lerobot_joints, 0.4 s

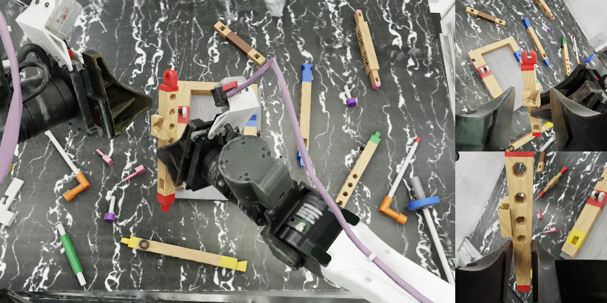R joints 54 81 57 4 6 39, 266 56 245, 65 69 -33, 45 -69 -57, 20. L joints -24 69 77 -31 19 -21, 301 98 343, 66 -64 -38, -49 -76 43, 38. Camera 61 -27 803, 34 0 -94, 4 -100 2
{"right_j1.pos": 53.5, "right_j2.pos": 80.6, "right_j3.pos": 57.4, "right_j4.pos": 4.0, "right_j5.pos": 5.6, "right_j6.pos": 38.8, "right_grip.pos": 22, "left_j1.pos": -23.6, "left_j2.pos": 69.4, "left_j3.pos": 76.7, "left_j4.pos": -30.6, "left_j5.pos": 18.9, "left_j6.pos": -20.5, "left_grip.pos": 42}

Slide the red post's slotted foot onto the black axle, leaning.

{"right_j1.pos": 53.5, "right_j2.pos": 80.3, "right_j3.pos": 60.3, "right_j4.pos": 7.0, "right_j5.pos": 5.8, "right_j6.pos": 38.6, "right_grip.pos": 8, "left_j1.pos": -23.6, "left_j2.pos": 69.4, "left_j3.pos": 76.7, "left_j4.pos": -30.6, "left_j5.pos": 18.9, "left_j6.pos": -20.5, "left_grip.pos": 42}
